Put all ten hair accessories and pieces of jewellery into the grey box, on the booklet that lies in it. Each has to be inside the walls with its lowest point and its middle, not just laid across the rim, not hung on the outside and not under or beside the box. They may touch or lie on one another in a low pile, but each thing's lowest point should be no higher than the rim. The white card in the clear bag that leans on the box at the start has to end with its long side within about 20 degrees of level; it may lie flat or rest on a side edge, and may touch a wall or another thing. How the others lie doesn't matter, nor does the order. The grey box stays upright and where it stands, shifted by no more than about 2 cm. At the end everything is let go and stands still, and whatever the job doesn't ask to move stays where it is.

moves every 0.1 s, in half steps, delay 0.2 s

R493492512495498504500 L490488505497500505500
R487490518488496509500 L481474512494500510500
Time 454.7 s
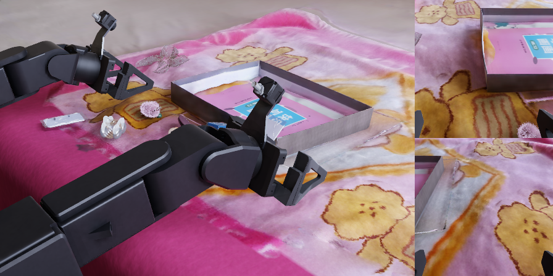C527 R531605436576534556559501419099e440606357 L467609526578537551556498417099e361606467

R479466539483490508500 L467442524492500514500
R477446554482488510500 L455424536491498518500
R475438564482486510500 L457406544495498516500
R473442563485486510500 L460406539495500516500
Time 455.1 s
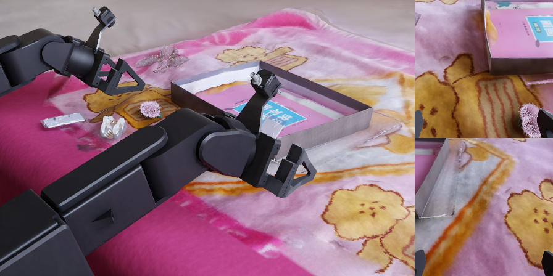C527 R526603442567552553564496423099e445606362 L459605528570556545556497417099e360605472

R480454549489488507500 L467426531497500512500
R480458544488488509500 L467428531497500512500
R476460547486486512500 L463434527490500517500
R480456549490488508500 L469432532498498511500
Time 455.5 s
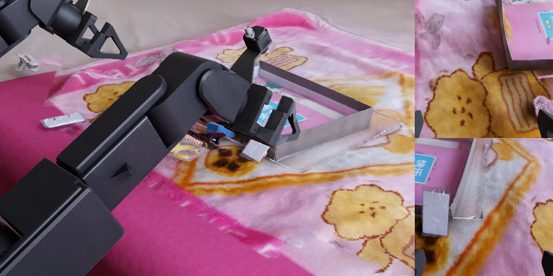C527 R521597449557563552570494429099e452605370 L453596531563568539554498416099e361602482

R479454550490488508500 L468428534498498511500e495464586
R473462549487484513500 L459436525489500519500e437400661
R480462549491486511500e555480545 L467434531500502516500
R483464548489486510500e673424474 L464436529507508523500
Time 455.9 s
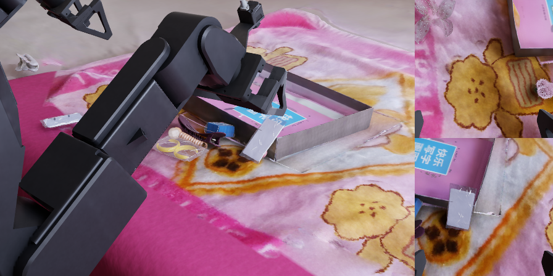C527 R515590458546573550577494437099e465601377 L446586535555578531557492418099e358592499

R479474543486484512500 L473452507490506517500e449338630
R509480512473484495500 L465450519501506522500e457340610
R517486503481492493500e622390488 L479458520505502510500
R485488528487490506500e578408526 L484466504495504511500
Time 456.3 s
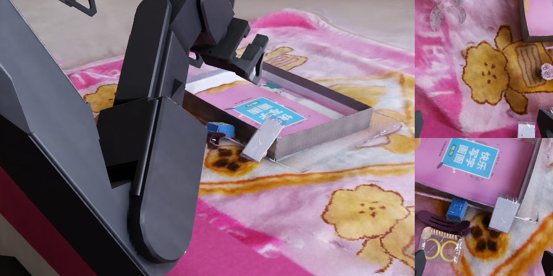C527 R511581467534580550584498446099e494583378 L437574542543586529556500417099e346563528

R477486535483484513500 L475462503487504518500e482386545
R509464527488490500500 L470448526500502516500e479382543
R518474516494498499500e540436519 L477456530505500510500
R509506501492500502500e521466504 L495492501
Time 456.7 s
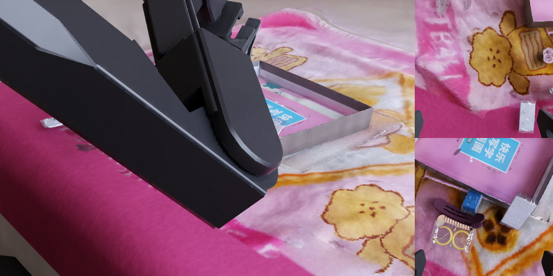C527 R504577475522585548589502455099e509567382 L432567544535591523554500416099e342547535

R518506494492502498500
R523496493499506497500 L502496501
R523498493499506497500 L502498501
R521500492
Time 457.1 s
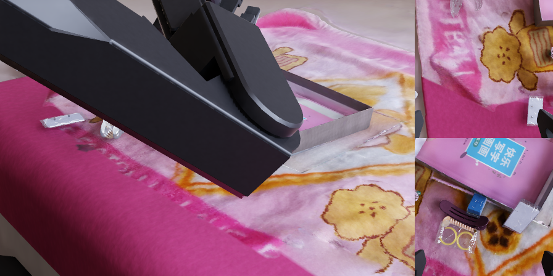C527 R503578475520586546590502457099e512562384 L432567543534592522553500415099e341541537

R520500491
R521500492
R521500492
R520500491
R520500491
R519500493
R519500493
R519500493
R519500493
R519500493
R518500494
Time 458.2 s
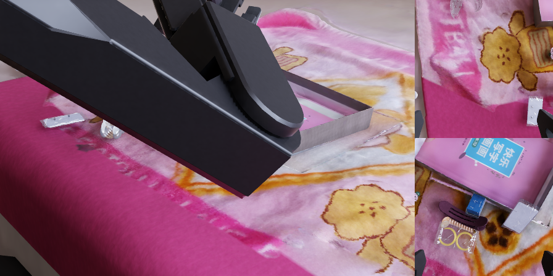C527 R504579475521586546590501456099e512562383 L432567543534592522553500415099e341541537

R511500497
R507496500
R504496500
R504496500
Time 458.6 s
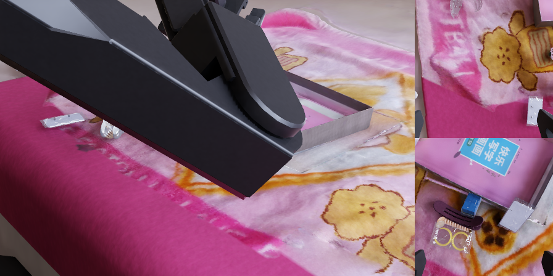C527 R505579474522587545589501455099e512562383 L432567543534592522553500415099e341541537

R504496500
R504496500
R504496500
R504496500
R504496500
R503498499
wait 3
R507508500502504497465 L512510491500502500460
R513516501503508495465 L525522482499504502460
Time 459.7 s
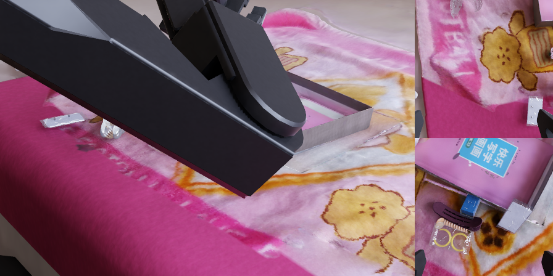C527 R505579474522586545589501455099e513561383 L432567543534592522553500415099e342541537

R515534498504514493479e504494493 L542536469498508503473e547508515
R516546496507516492500e504494493 L552544461497510505493e560512517
R511550493500510493500 L547540465500510504500
R515540498504512493500 L550540465498510503500
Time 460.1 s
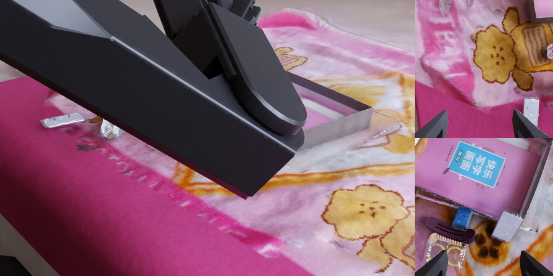C527 R510582475532582548584498446063e513561382 L438573539531593519550501413057e348543538

R514546499508516491500 L552544461497510505500
R507562497506516494500e483528501 L556544462498510503500e565510512
R500566500505514496500e482530503 L554546460498510503500e565500512
R503558502506512494500 L549546462499510506500
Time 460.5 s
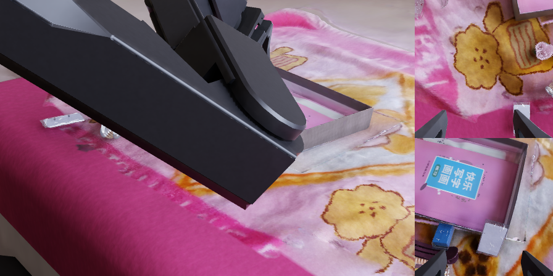C527 R517586474546574549576496435063e512563381 L447581532530594516544501410057e359547540

R504558500508512495500 L554546460497510505500
R500562504508512498500 L556548457497512505500
R501554510514512497500 L555544463501510503500e567504501
R501550510514512497500 L554544465498510503500e569494502
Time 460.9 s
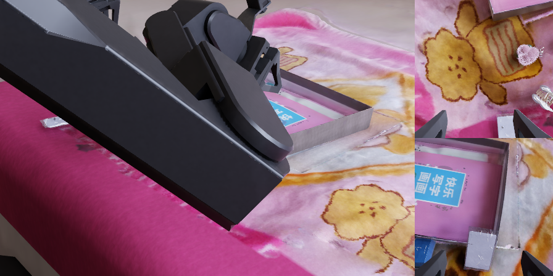C527 R523593473556567548569494428063e508569379 L456590525527596512538501408057e371549541

R497550505510512499500 L549546462499512506500
R493542508507508500500 L550548465498508503500
R489534510506504501500 L542548462497508505500
R486530508505502503500 L532534478499506502500e544494496
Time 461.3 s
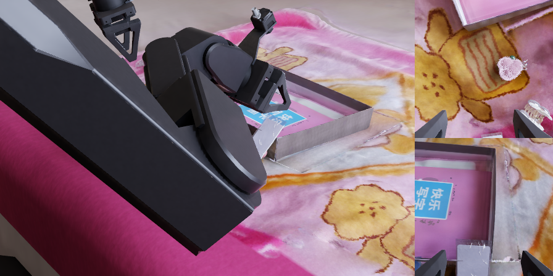C527 R527599474565558549562497421063e503575379 L466599517524597508531500405057e383550540

R483526508 L524530484e534484502
R479522511501500505500 L518522490501504503500
R478520513 L519522488
R477520512 L518522483499504502500
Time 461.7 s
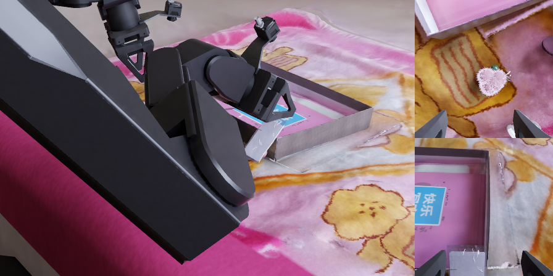C527 R528601473567556548560498420063e501577379 L470604515523597508530500405057e389551540

R476520509501500505500 L513520482e521496496
R476520509 L511518486e519492500
R475520511501498505500 L510510492
R478518510501498505500 L511508493499504497500
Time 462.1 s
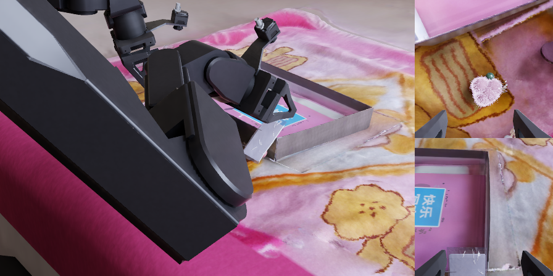C527 R528601474567556548559498419063e501578379 L472608513522597507528501404057e392551539

R478516510501498505500 L509514489
R476516509501498505500 L505516489
R476516509501498505500 L505512489e513498498
R475516511500496507500 L504508486e512496500
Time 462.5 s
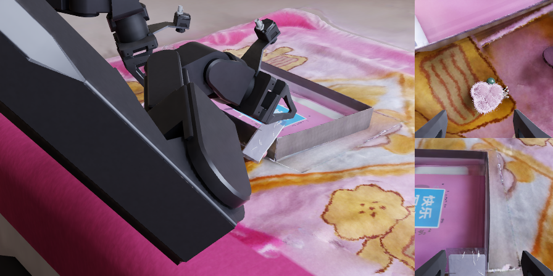C527 R529601474568555548559498419063e501578379 L473609514523597508528501404057e393550539

R475516511500496507500 L501504491
R476514509501498505500 L509494496
R476514509501498505500 L508498495
R476514509501498505500 L508498495
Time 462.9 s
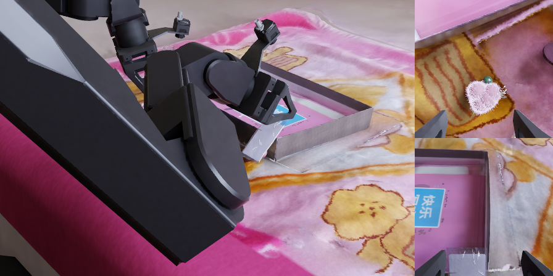C527 R529602474568555548559498419063e500578379 L472611513522597506527500404057e393550539

R476514509501496505500 L508498495
R475514511501496505500 L508498495
R476516509500498507500 L506498494
R474516508500498507500 L506498494
R476514509501498505500 L505498496
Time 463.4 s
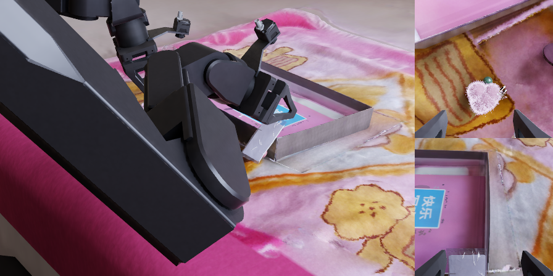C527 R529601474568555549559498419063e500578379 L472611513522597506527500404057e394550539

R475514511501496505500 L505498496
R475516511500496507500 L505498496
R476516509500498507500 L504498498
R476514509501498505500 L504498498
R476514509 L504498498
R475516511500496504500 L504498498
R476516509499498506500 L504498498
R474516508500498507500 L504498498
R477512512501496505500
R475514511501496505500
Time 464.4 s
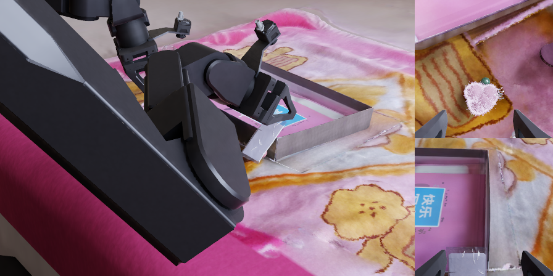C527 R529602474567556548559499419063e500578379 L473611512523597506527500404057e394550539

R476514509
R476514509
R476514509
R476514509
R478510510
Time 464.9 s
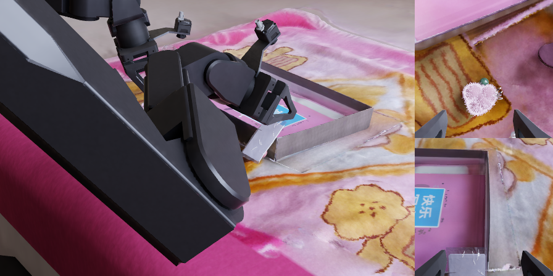C527 R528602474567556548559499419063e500579379 L473611512523597506527500404057e394550539

R487504506
R493502503
R496502502
R495502501
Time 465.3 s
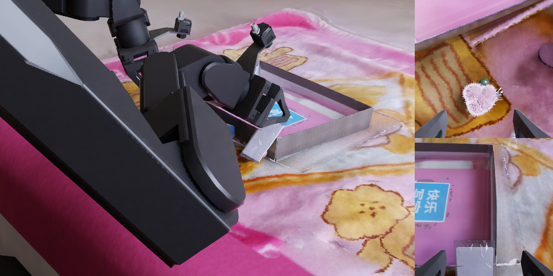C527 R527603475566557549560500420063e499580380 L473611512523597506527500404057e394550539

R495514509 L500516500
R496528514 L502532501
R499538513 L497544501
R505536508 L491548499
R510528503 L489542498
R507520504 L492532498
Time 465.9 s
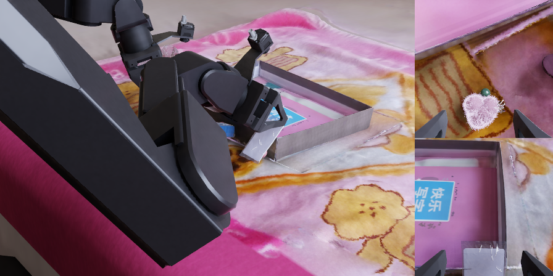C527 R526607477566556550560501420063e497581381 L475615513525597507527500404057e395552538

R503520502 L490528497
R502518504 L490528497
R505518503 L489530495
R502514504 L489526495
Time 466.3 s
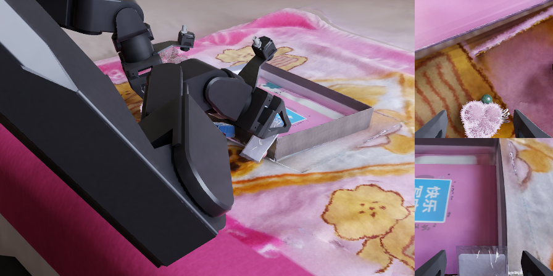C527 R528610478566556550560500420063e497582382 L475618513525597507527500404057e395554537

R502514501 L490526494
R501516503 L490526497
R499514502 L489522495
R497510501 L487518494
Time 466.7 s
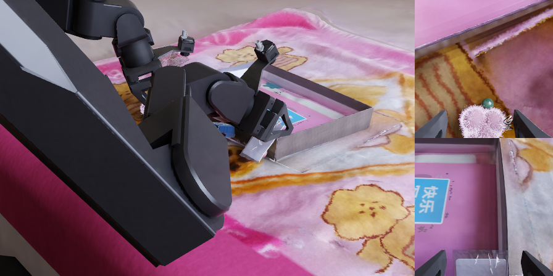C527 R529611479566556550560500420063e496582382 L475620513525597507527500404057e395555537

R497508501499498502495 L490514494500500504495
R497508501499498502495 L490514494500500504495
R501506498500500500490 L490514494500502504490
R502504497498502499490 L490514497500500504490
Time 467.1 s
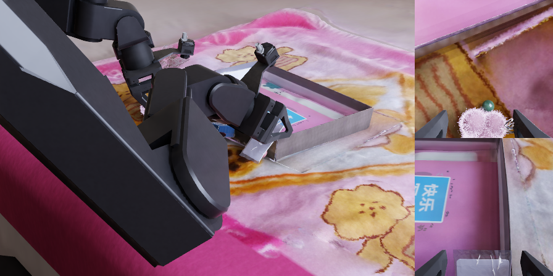C527 R528612479565557550561501421058e496583382 L475621513525597507527500404052e395555536

R499506497497502501490 L490514497500500504490
R500504500500500500490 L490512497498500503490
R499502502500500500490 L490512497498500503490
R498502499498500499490 L490512497498500503490
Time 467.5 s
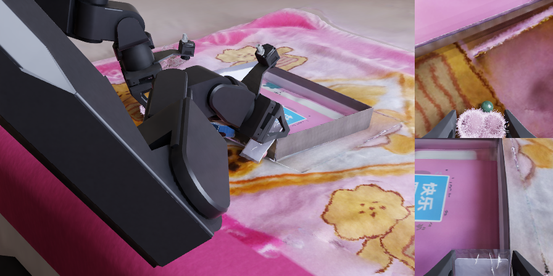C527 R529613479565557550560500420043e496583382 L475621513525597507527500404037e395555536

R500502500498500499490 L490512497498500503490
R497502501500498500490 L490512497498500503490
R499502502500500500505 L490512497498500503490
L489510495498500503495
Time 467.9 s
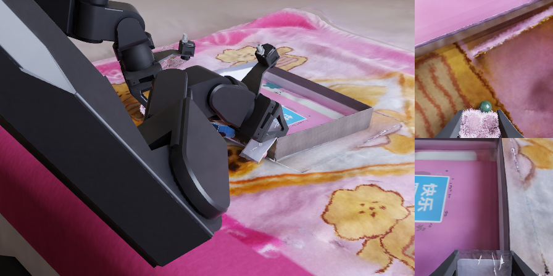C527 R529613479565557550560500420041e496583382 L475621513524597507527500404028e395555536

L490510497499500502495
L492506498499500502495
R497504501 L492506498499500502505
L494504499
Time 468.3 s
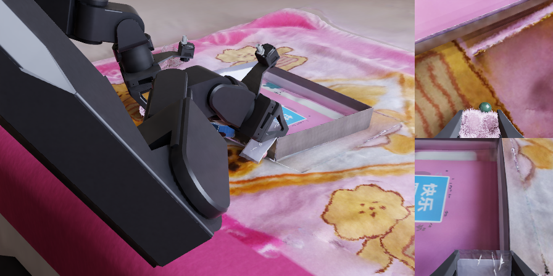C527 R529613479565557550560500420041e496583382 L475622513524597507527500404028e395555536

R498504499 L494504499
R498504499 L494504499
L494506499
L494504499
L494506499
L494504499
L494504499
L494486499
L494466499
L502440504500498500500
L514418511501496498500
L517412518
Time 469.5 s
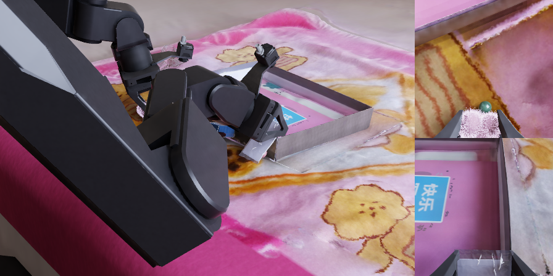C527 R529613479565557550560501420041e496583382 L474619511521598506528500404028e396554537

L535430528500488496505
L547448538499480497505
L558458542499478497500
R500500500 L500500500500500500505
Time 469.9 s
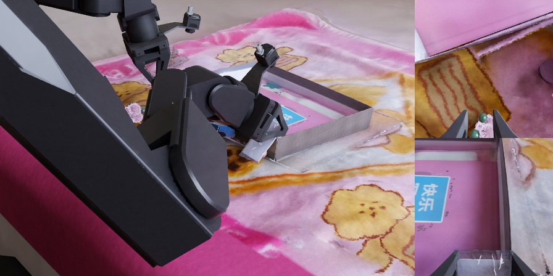C527 R529613479566557550560501420041e496583382 L478607516521597509535501406019e399549538

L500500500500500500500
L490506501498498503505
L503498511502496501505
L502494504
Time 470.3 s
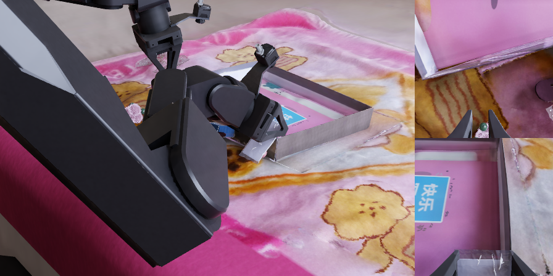C527 R529613479566557550560500420041e496583382 L481606517521597509537501407013e402548538

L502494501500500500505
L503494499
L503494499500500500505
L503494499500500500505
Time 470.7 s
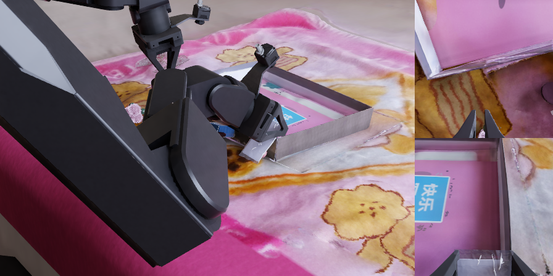C527 R529613479566557550560501420041e496583382 L481606518520597509538501408005e402548538

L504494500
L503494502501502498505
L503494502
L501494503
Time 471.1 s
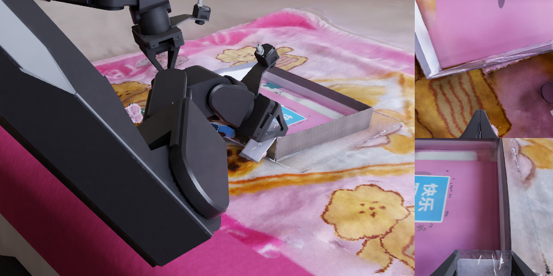C527 R529613479566557550560501420041e496583382 L481606518520597509538501408000e402548538

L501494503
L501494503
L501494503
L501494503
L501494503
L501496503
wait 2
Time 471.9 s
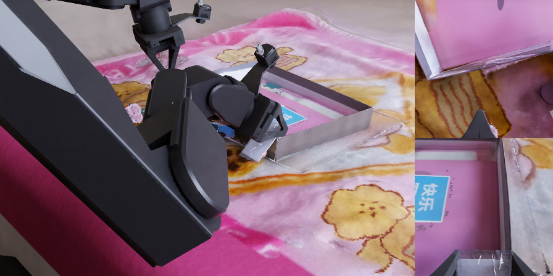C527 R529613479565557550560501420041e496583382 L482606518521597510538501407000e402548538

hold
L487498494499502502540
L478494489499504502540
L457494479498508499540
L445498476498510499528
L443504475500512500516e460486516
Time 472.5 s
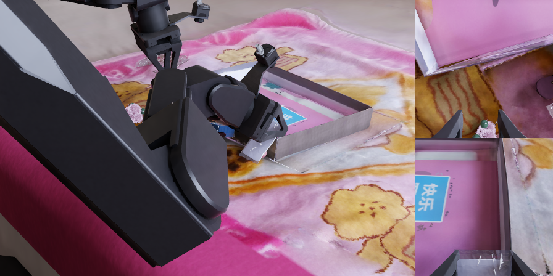C527 R529613479565557550560501420041e496583382 L480604516522597509535500406042e400547539

L458512477499508502507e478488510
L464514478498508503500
L478508489
L475514492499504502500
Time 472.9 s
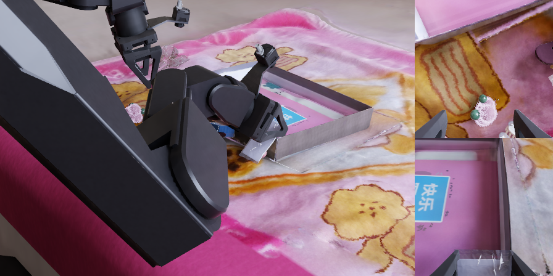C527 R529613479565557550560501420041e496583382 L472605512523597507530500404058e395546540

L475518492
L476520490
L476518490499502502500
L483518494
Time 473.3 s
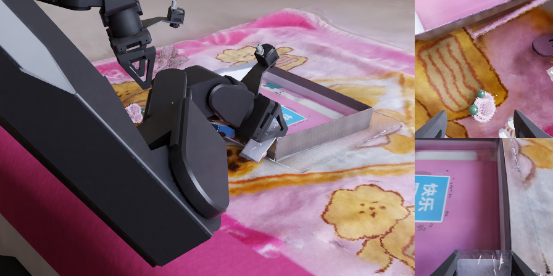C527 R529613479565557550560501420041e496583382 L469607510523597507528500404058e393546541

L485520498
L488520500
L489516503
L492510502
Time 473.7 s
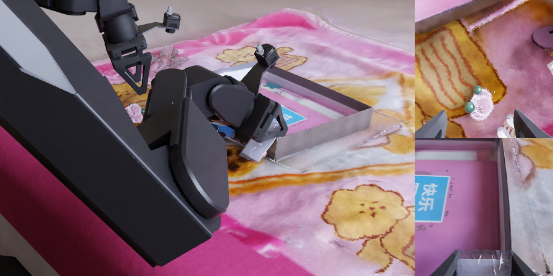C527 R529613479565557550560501420041e496583382 L468608509524597506527500404058e392547540

L491510504
L491510504
L491510504
L491510504
L491510504
L492508505
L495504504
